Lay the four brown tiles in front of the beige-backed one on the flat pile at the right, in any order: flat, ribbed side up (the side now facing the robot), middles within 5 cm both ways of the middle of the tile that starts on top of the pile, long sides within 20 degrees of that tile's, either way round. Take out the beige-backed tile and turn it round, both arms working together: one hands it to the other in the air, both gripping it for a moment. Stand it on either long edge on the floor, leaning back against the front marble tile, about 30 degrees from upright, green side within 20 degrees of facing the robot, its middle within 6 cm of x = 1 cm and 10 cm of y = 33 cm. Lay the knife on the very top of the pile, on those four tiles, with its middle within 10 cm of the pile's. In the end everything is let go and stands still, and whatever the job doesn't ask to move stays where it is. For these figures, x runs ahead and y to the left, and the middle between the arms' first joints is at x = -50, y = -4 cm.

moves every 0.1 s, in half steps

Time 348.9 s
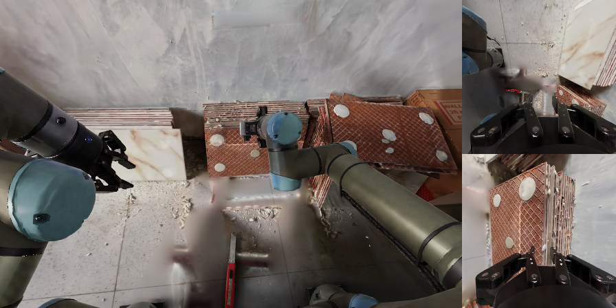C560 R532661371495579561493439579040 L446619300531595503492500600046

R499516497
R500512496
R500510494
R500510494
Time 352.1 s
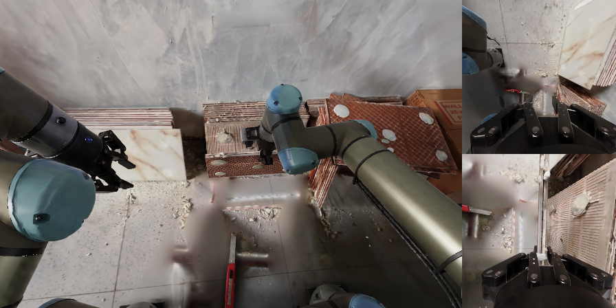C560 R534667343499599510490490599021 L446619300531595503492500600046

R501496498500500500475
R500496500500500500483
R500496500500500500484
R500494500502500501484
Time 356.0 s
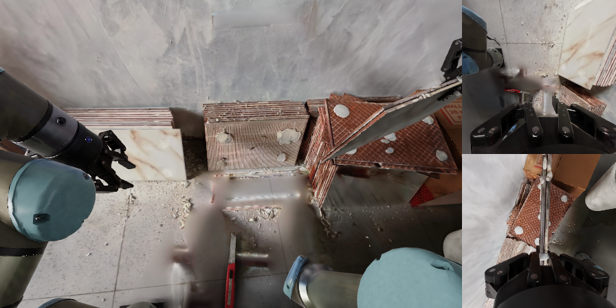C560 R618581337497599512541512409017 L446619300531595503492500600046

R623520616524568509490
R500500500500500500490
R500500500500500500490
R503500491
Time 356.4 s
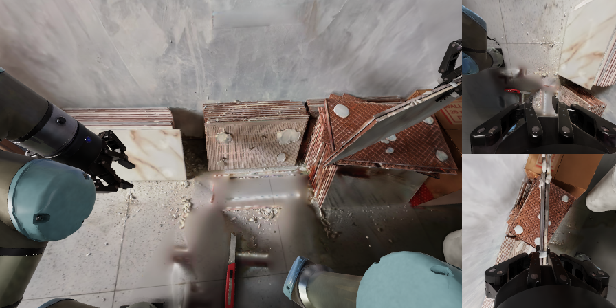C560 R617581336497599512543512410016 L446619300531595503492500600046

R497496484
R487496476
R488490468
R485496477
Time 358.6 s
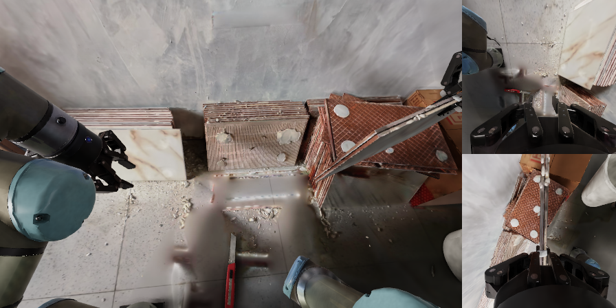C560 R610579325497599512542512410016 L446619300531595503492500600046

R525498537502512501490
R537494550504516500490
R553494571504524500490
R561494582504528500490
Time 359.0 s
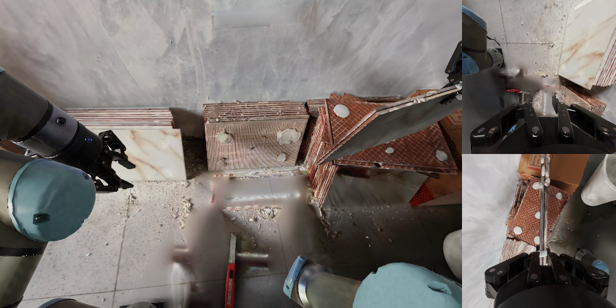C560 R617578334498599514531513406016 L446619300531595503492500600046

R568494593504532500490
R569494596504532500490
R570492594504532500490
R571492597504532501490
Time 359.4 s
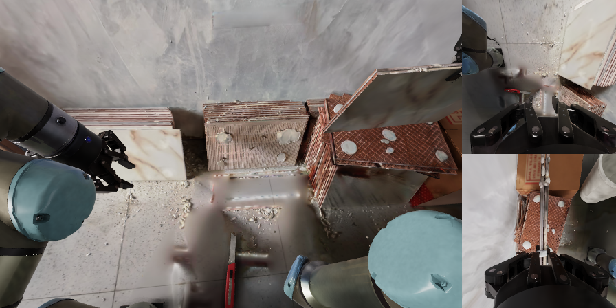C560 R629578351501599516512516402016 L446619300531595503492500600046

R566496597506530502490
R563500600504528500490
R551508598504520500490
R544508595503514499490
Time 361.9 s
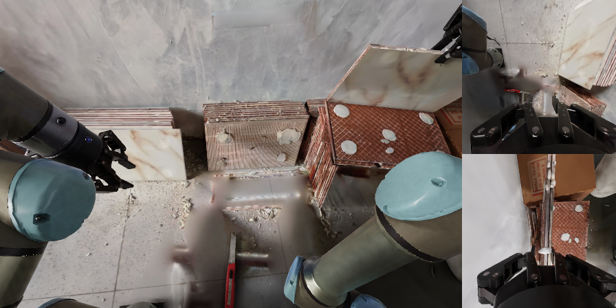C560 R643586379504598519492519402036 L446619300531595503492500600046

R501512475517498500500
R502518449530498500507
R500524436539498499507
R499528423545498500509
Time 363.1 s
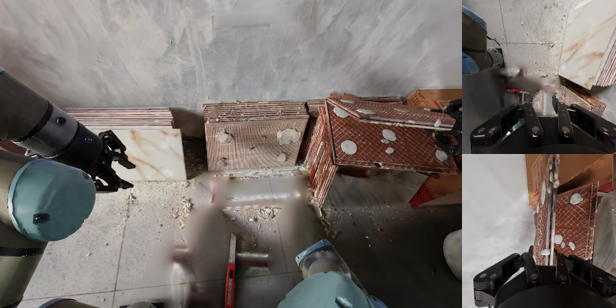C560 R641610341505566575495575435045 L446619300531595503492500600046

R497586450
R498588459
R500588466
R498580476
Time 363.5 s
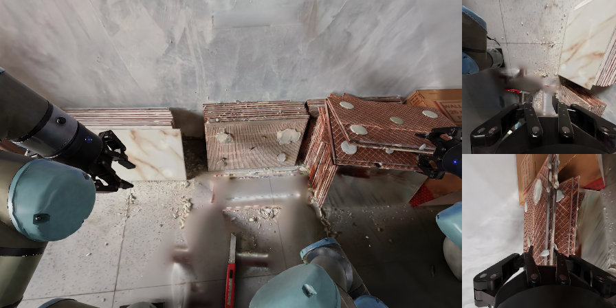C560 R640626334506565576495576435045 L446619300531595503492500600046

R499574480
R499558485
R500548487
R501530485
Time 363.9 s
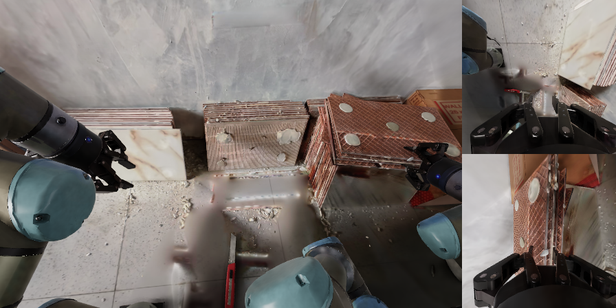C560 R640637330506565576495576435045 L446619300531595503492500600046

R499522480
R499510474
R498506471
R498500470
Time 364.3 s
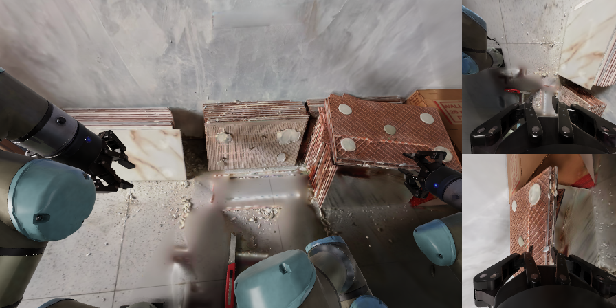C560 R640640327506565576495576436045 L446619300531595503492500600046

R497500467
R499498478
R501500492
hold
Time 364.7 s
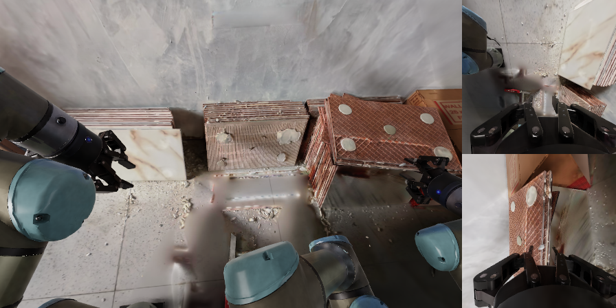C560 R639640322506565576495576436045 L446619300531595503492500600046

hold
hold
hold
R496488494499496497500
R489474490498492493500
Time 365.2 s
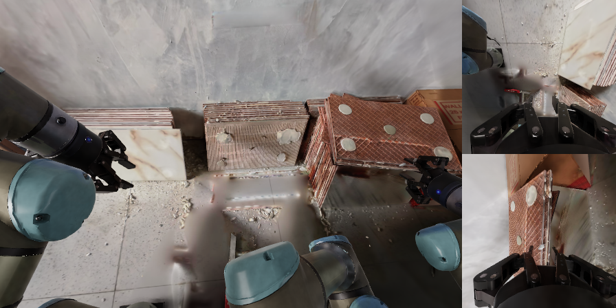C560 R639639322505565576497576435045 L446619300531595503492500600046

R473442480495480479500
R458424476493470467500
R430428487490452452495
R409450503491442443495
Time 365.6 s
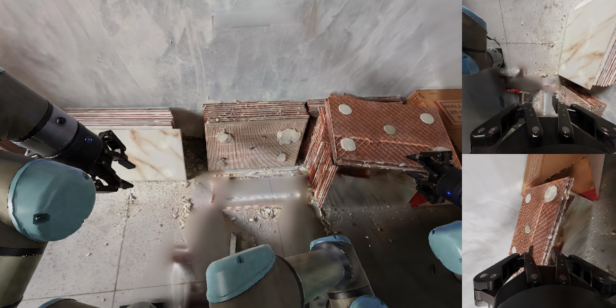C560 R630628319503567574527570434043 L446619300531595503492500600046

R388470520490432435495
R384474525491428433500
R377480531491426431500
R379484532491424431500
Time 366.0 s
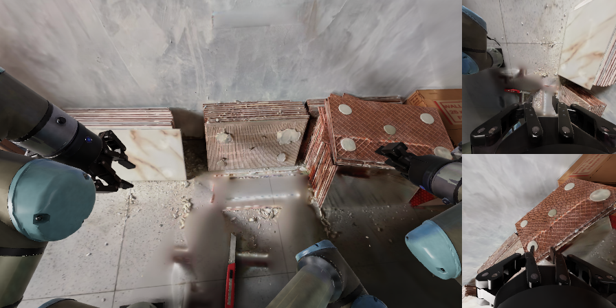C560 R612624323500571571572549451040 L446619300531595503492500600046

R377496540494424430500
R376504546493424431500
R373514555495424432500
R372520559495422432500
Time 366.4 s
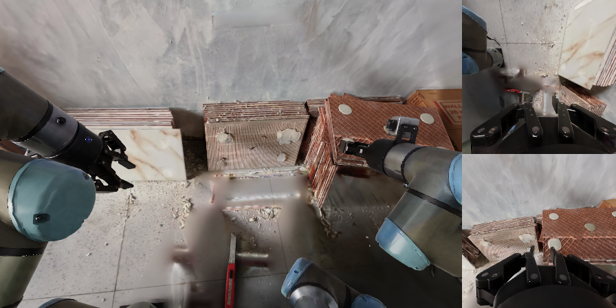C560 R586625332499574567600503499040 L446619300531595503492500600046

R371530567497420433500
R371536572498420435500
R368544579498422437500
R368546579498422437500
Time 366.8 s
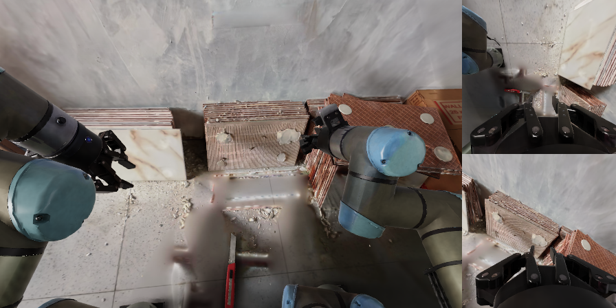C560 R563632345496576565582465546040 L446619300531595503492500600046

R367550583498420435500
R370550582500420436500
R379554579500426442500
R391558575500432447500
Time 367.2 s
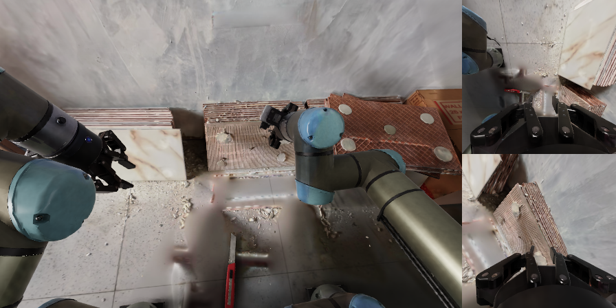C560 R540641360495578562533443575040 L446619300531595503492500600046

R420562562500448460500
R439562554501460468500
R463558542501474481500
R468556539502478484500
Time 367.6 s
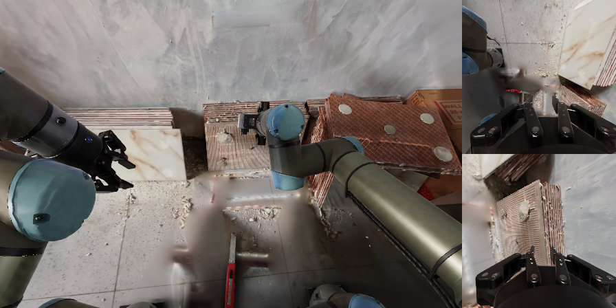C560 R529653369495579561503439579040 L446619300531595503492500600046

R478546530502484488500
R480538525502486490500
R491518514500492496500
R495508507
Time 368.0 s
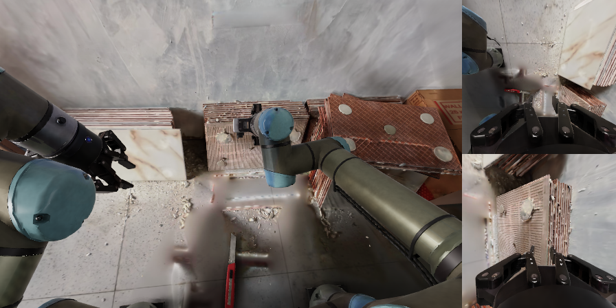C560 R527659373495579561494439579040 L446619300531595503492500600046

hold
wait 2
R501504503
R502508505
R503512503
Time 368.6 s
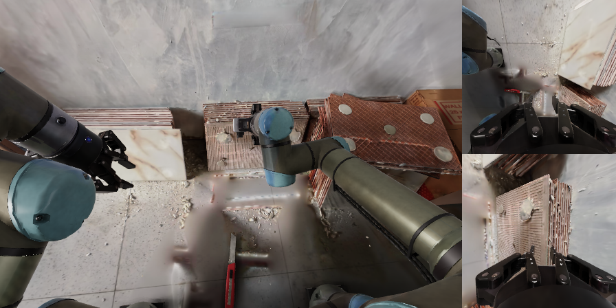C560 R527659373495579561494439579040 L446619300531595503492500600046

R502514501
R501512496
R500510496
R500508494
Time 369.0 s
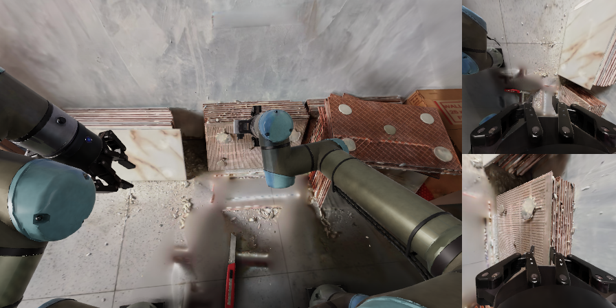C560 R527661373495579561494439579040 L446619300531595503492500600046

R500506494
R501506492
R500506489
R502504484
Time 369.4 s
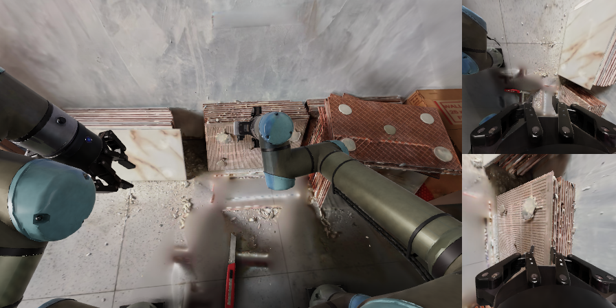C560 R527662372494579562494438578041 L446619300531595503492500600046

R501504479
R501500468
R502498460
R505496446
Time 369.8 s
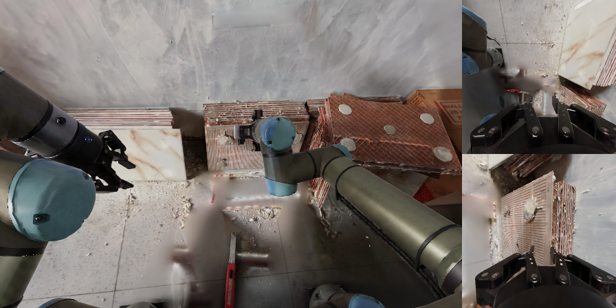C560 R527660367494578562494438578041 L446619300531595503492500600046

R504496442
R505498434
R503500433
R503502433
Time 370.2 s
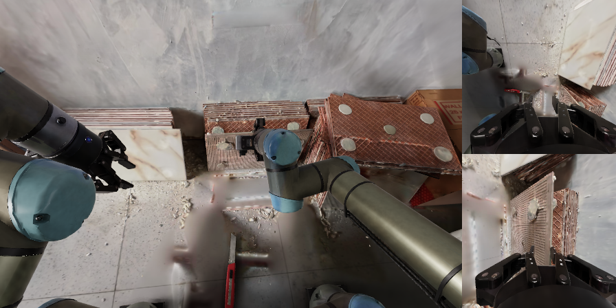C560 R528659356495579562494438578041 L446619300531595503492500600046

R505502436
R503502446
R502500454
R502492471
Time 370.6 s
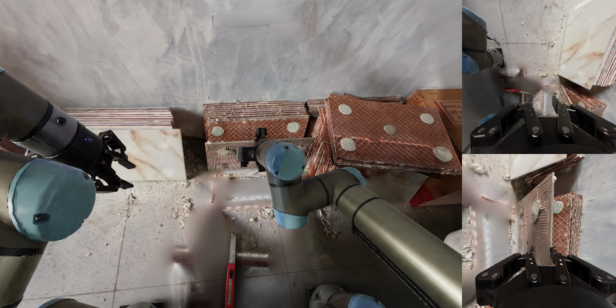C560 R529658348495579561494439579040 L446619300531595503492500600046

R501486479
R501488496490502492500
R499492504481506487500
R499504515464508476500
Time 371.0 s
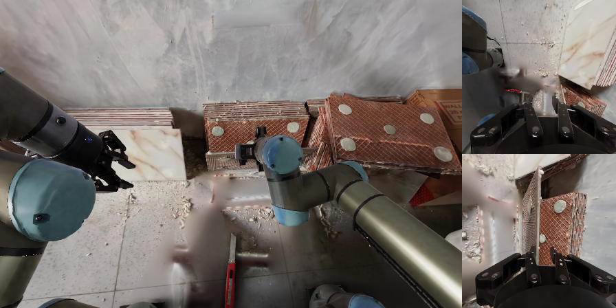C560 R529657347500584554492446584040 L446619300531595503492500600046

R500518513454510470500
R501540515445512465500
R502558511446514463500
R501556509454510470500
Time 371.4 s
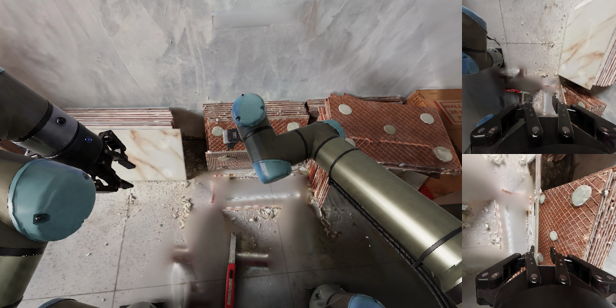C560 R529664349522594524491478597040 L446619300531595503492500600046

R500544506464508476500
R501520503483504489477
R499508502493502495477
R500496500500500500460
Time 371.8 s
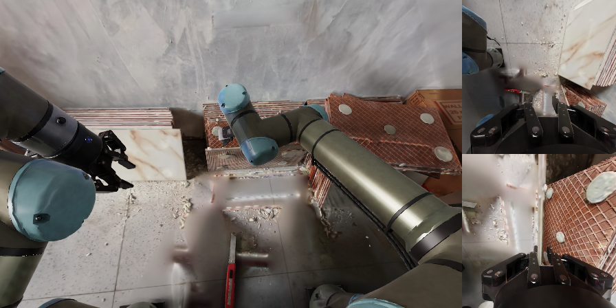C560 R530668350530595512492490599021 L446619300531595503492500600046

R500494500500500500475
R500496500500500500483
R500498500500500500491
R500498500500500500491
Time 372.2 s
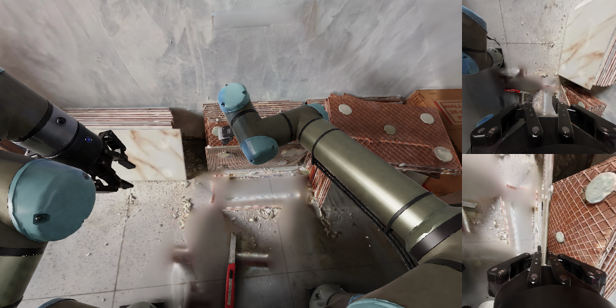C560 R529668350530595512492490599010 L446619300531595503492500600046

R500498500500500500490
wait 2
R501486492498498499490
R502476484498496499490
R502452460494486500490
R500436442492476499490
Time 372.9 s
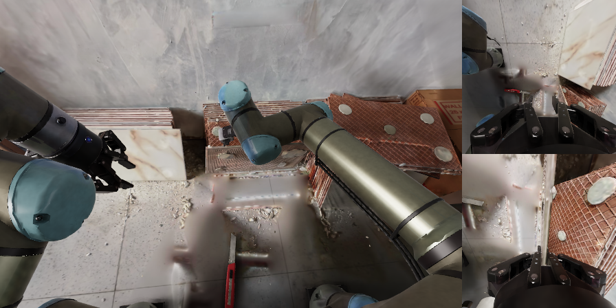C560 R530663345530595511487493599010 L446619300531595503492500600046

R496430402488450498490
R491434379489432496490
R487448363492412497490
R483458366496406499490
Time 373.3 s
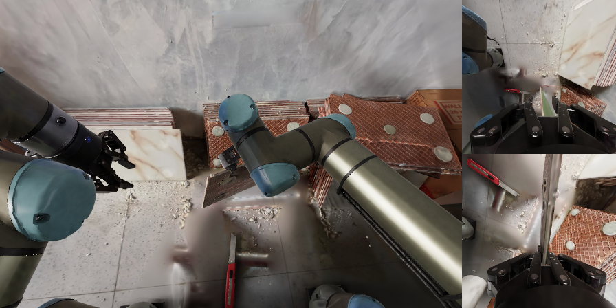C560 R529653327527595515453500588010 L446619300531595503492500600046

R478474375498400499490
R477480385500402500490
R474488409502402501490
R472492426502402501490
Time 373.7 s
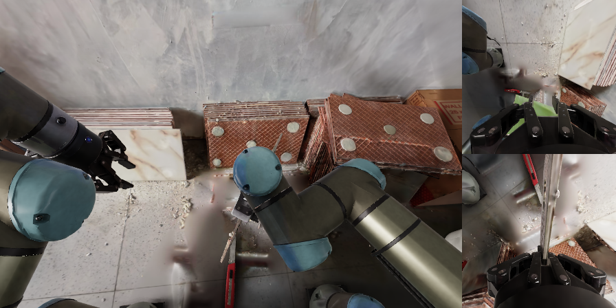C560 R524649305511595528407500537010 L446619300531595503492500600046

R467496450502400501490
R467498458500400500490
R468498477500402500490
R466498488500402500490
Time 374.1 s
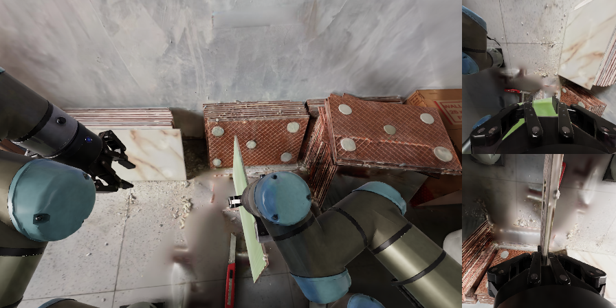C560 R518649298493595529403500476010 L446619300531595503492500600046

R465498502502402501490
R464500506501402503490
R463498514501402503490 L515504501
R461500518500402500490 L529508502
